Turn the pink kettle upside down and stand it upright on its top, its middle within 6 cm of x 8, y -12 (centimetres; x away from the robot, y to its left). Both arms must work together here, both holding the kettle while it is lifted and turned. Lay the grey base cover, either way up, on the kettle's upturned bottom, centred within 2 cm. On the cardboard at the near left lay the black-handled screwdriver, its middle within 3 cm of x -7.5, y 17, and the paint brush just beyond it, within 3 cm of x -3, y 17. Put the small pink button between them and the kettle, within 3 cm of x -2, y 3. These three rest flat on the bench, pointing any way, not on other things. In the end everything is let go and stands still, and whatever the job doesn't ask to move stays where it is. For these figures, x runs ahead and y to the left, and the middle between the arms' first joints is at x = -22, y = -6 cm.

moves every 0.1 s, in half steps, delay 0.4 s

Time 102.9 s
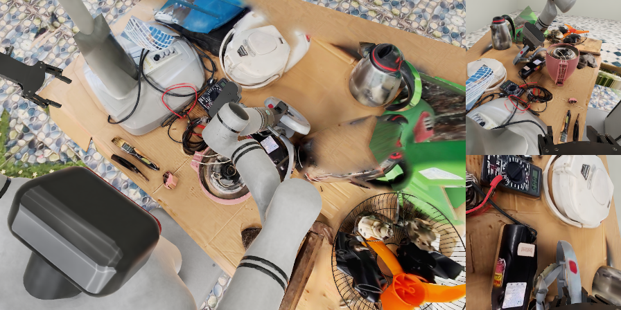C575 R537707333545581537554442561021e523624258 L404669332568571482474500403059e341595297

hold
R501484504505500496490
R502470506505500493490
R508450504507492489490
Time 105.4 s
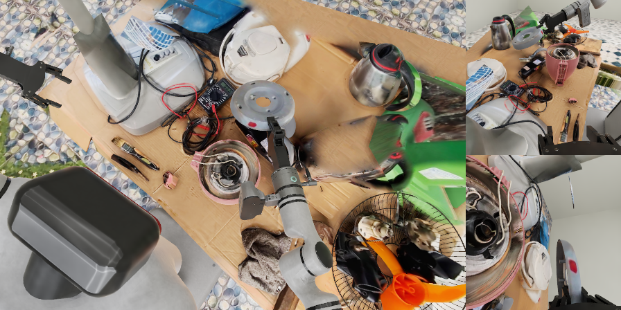C575 R523676315484534593503406535021e546631190 L404669332568571482474500403059e341595297

R477508441514478501490e514478504
R489506452510484502490
R486504452511484501490
R479508444514480501490
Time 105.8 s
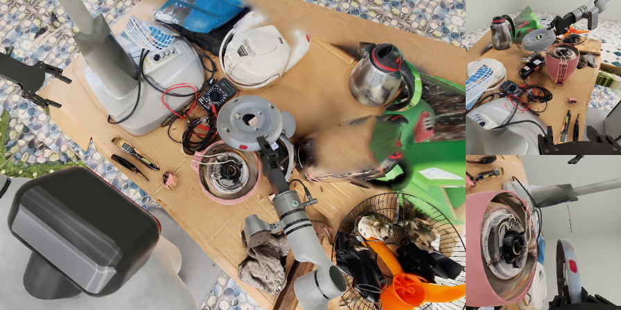C575 R517677304468525591498403525021e545628184 L404669332568571482474500403059e341595297

R481514443510482502490e504504515
R487508466507490502490e511496519
R496508480506494501490
R496514480506494501490
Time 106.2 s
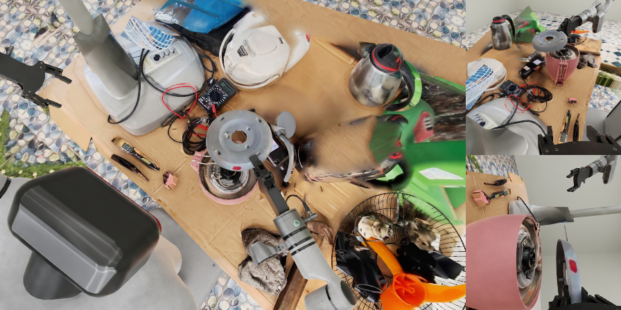C575 R513678293455516588496401516021e546626185 L404669332568571482474500403059e341595297

R493516480504494502490
R492512484504494502490e502508522
R494510487503496500490e505504522
R499504493503498500490
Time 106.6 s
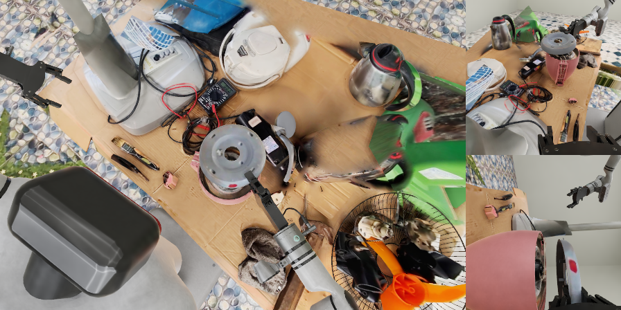C575 R511681285448512584495401511021e547627187 L404669332568571482474500403059e341595297

R501504494503498500490
R498506494
R496506493503498500490
R496506493503496500490
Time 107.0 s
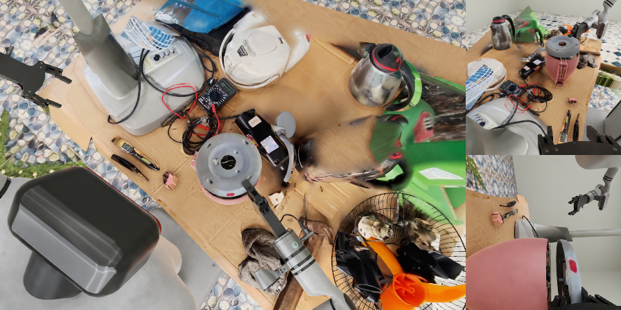C575 R509684281445510583495400509021e547629190 L404669332568571482474500403059e341595297

R496508493
R497502497
hold
hold
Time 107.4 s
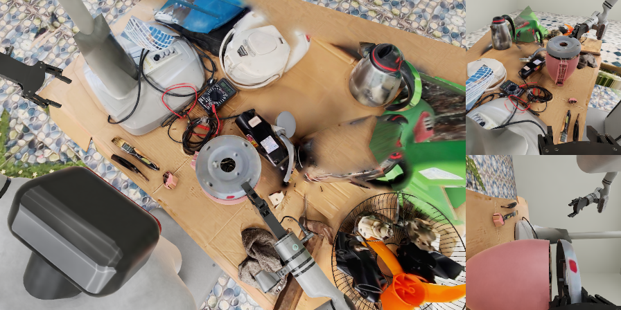C575 R509685280443508582495400507021e546631191 L404669332568571482474500403059e341595297

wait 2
R503506500
R504510502
R505510503
R504506505
R503508503
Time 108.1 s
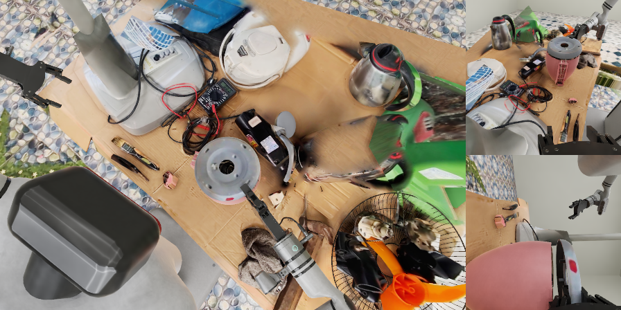C575 R509686279442508581495400506021e545632192 L404669332568571482474500403059e341595297

R500510503
R500510503
R498506501
R500504500
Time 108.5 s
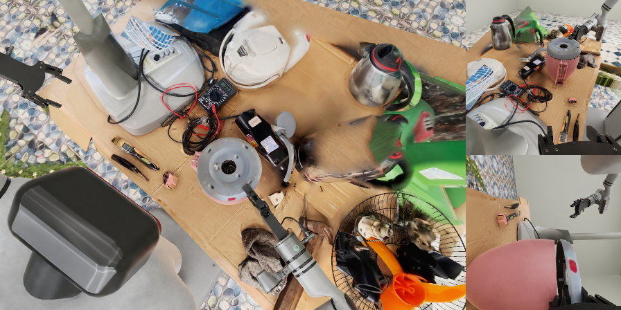C575 R510688279443508582495400506021e545634193 L404669332568571482474500403059e341595297

hold
hold
hold
hold
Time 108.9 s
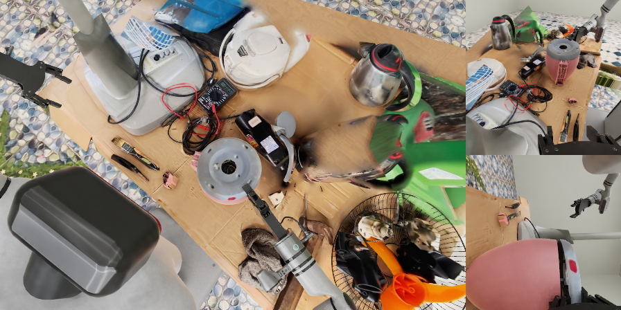C575 R510689280443507582495400506021e544635195 L404669332568571482474500403059e341595297

hold
hold
hold
hold
R500502500500500500514
R500502500500500500507
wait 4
R505502493
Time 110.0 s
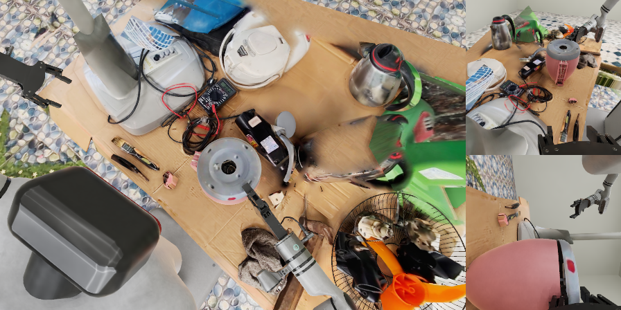C575 R510689280442507581496400506027e544635195 L404669332568571482474500403059e341595297

R511502485
R518500475
R521498466
R523490465
R521482469
R519478473
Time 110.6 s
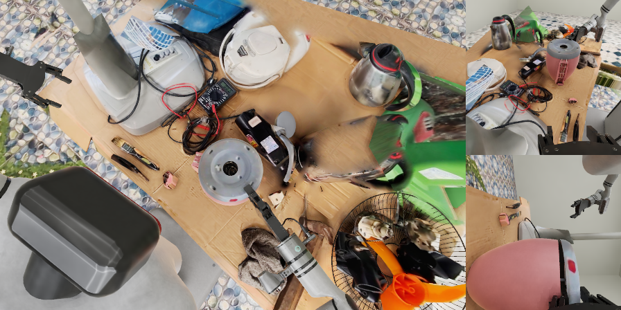C575 R511689278442507581495400506026e544635195 L404669332568571482474500403059e341595297

R515480477
R513484481
R510486484
R508486488
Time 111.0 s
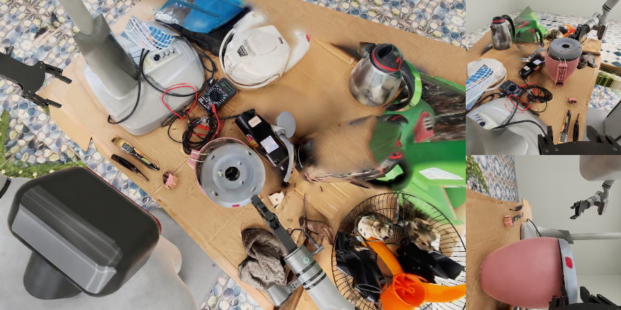C575 R515688272442509581495400507027e544634193 L404669332568571482474500403059e341595297

R507486489
R505486491
R505488491
R505486491
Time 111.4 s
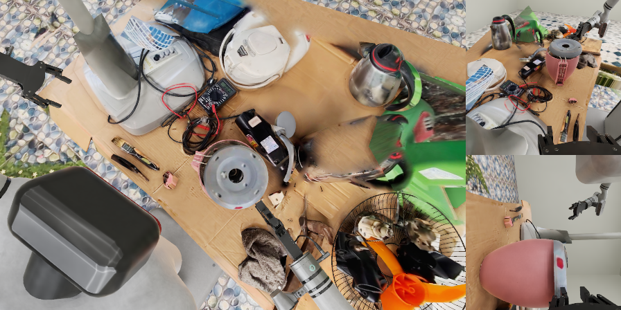C575 R518687269442509581495400507027e545633191 L404669332568571482474500403059e341595297

R505488493
R503490495
R502490496
R500492497
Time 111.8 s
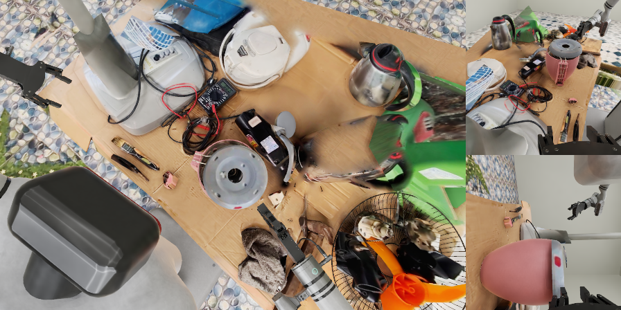C575 R519686267442509581495400507027e545632190 L404669332568571482474500403059e341595297

R500492500
R500490500
R500494500
R500496500
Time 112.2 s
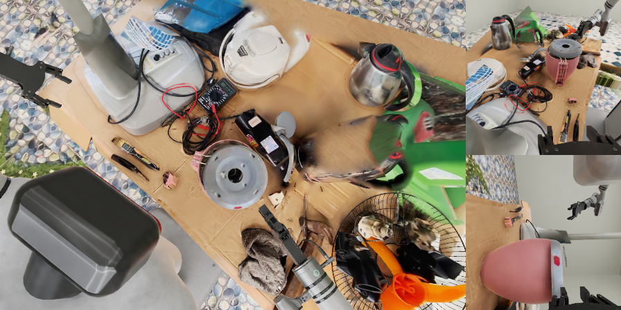C575 R519686267442509581495400507027e545632190 L404669332568571482474500403059e341595297

hold
hold
hold
R504512520500488500500
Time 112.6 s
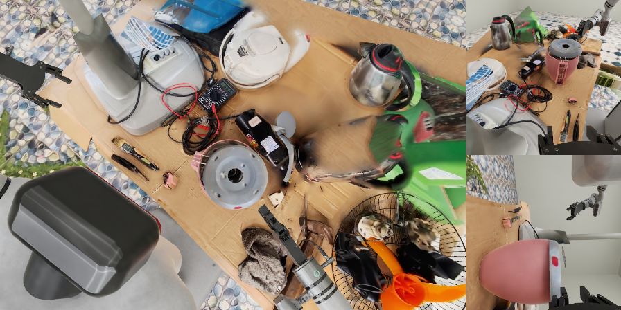C575 R519685266442508581495400506027e545632191 L404669332568571482474500403059e341595297

R505522535500478500500
R496516542503478500500
R476506531503486503500
R475502523504492502500
R481502518
R484502516
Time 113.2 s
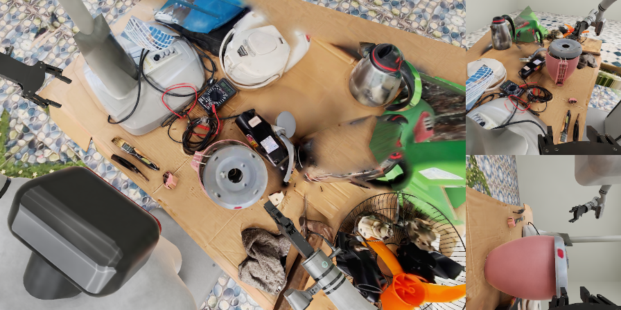C575 R522688270437509577494400507027e542639202 L404669332568571482474500403059e341595297

R491502511
R491502508
R489502509
R489500509
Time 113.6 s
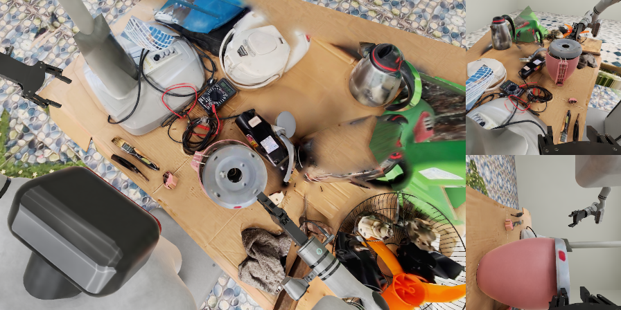C575 R518688274433508574495400505027e538643210 L404669332568571482474500403059e341595297

R494500508e531470469
R500504503e522478479
R498504504
R497502505
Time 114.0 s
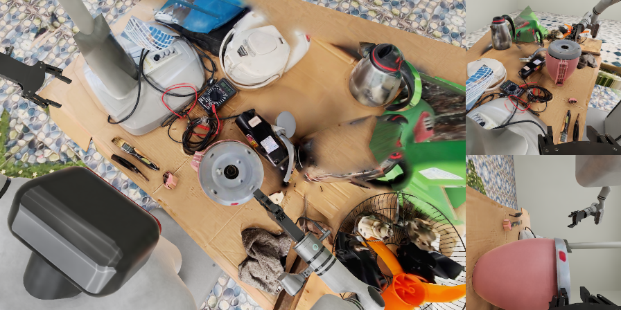C575 R516688277432506573495400504027e539643210 L404669332568571482474500403059e341595297

hold
hold
hold
hold
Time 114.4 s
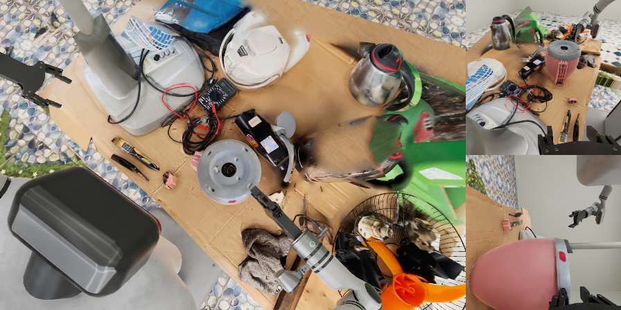C575 R514688278433507574495400505027e542639207 L404669332568571482474500403059e341595297

R511494488
R520488478
R524490475
R519492482
R513494487
R508494488
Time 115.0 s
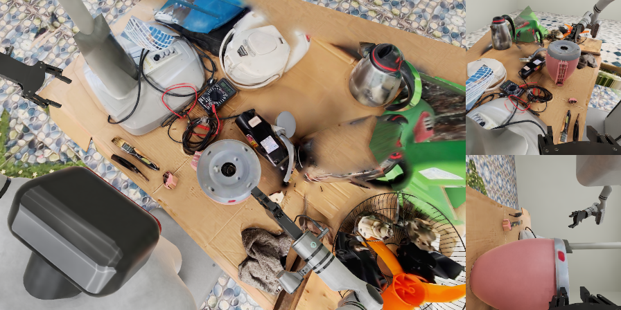C575 R516687277433508573494400505027e543639206 L404669332568571482474500403059e341595297

R506494492
R506496492
R505496493
R506494495
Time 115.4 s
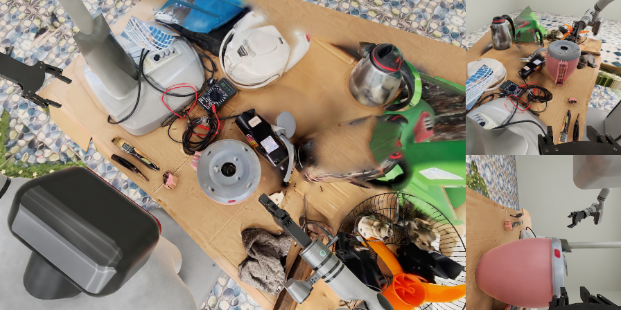C575 R519686273433508574494400505027e542639206 L404669332568571482474500403059e341595297

R506494495
R505496496
hold
hold
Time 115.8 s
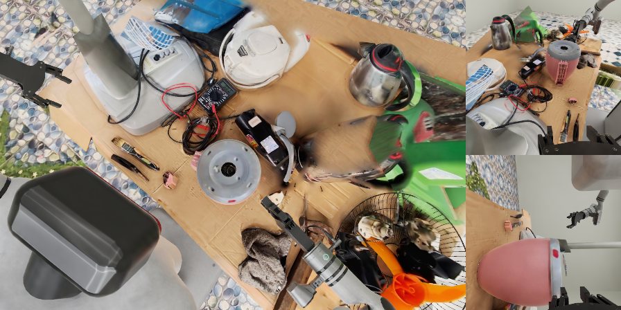C575 R521685271433508574494400505027e542639206 L404669332568571482474500403059e341595297

hold
hold
hold
hold
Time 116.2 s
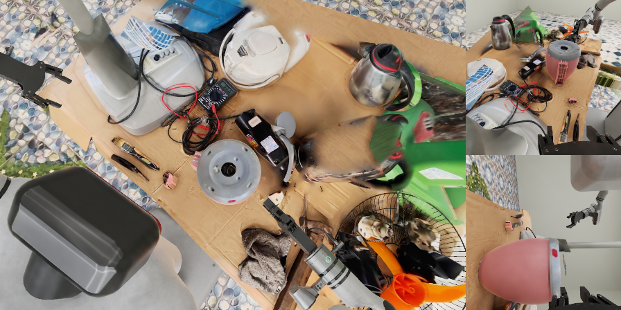C575 R522685270433508574494400506027e541640207 L404669332568571482474500403059e341595297

hold
hold
hold
hold
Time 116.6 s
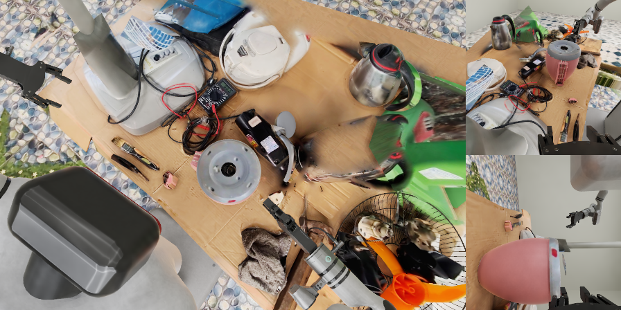C575 R522685270433508574494400505027e541640207 L404669332568571482474500403059e341595297

hold
hold
hold
hold
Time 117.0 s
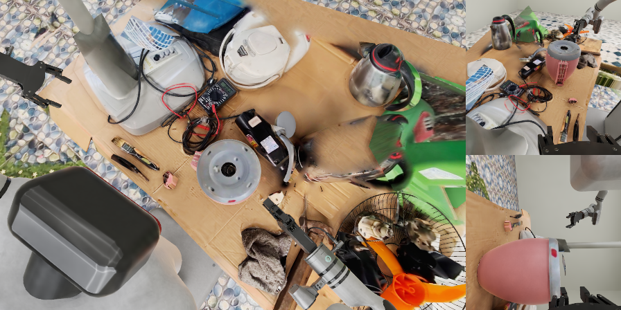C575 R521685270433508574494400505027e541640207 L404669332568571482474500403059e341595297

hold
hold
hold
hold
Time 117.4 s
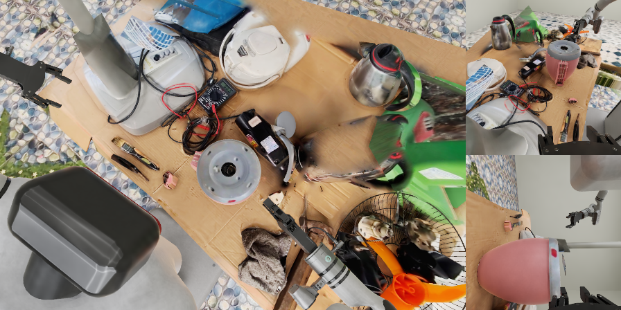C575 R521685270433508574494400505027e541640207 L404669332568571482474500403059e341595297

hold
hold
hold
hold
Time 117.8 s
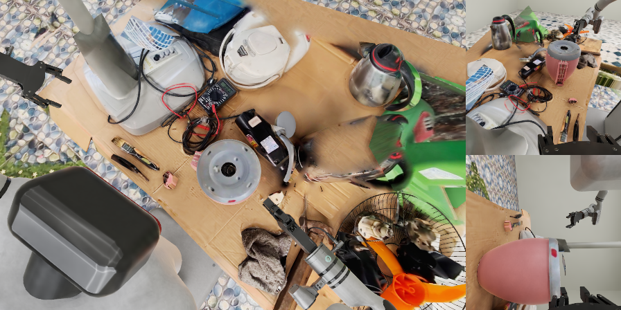C575 R521685270433508574494400505027e541640207 L404669332568571482474500403059e341595297

done
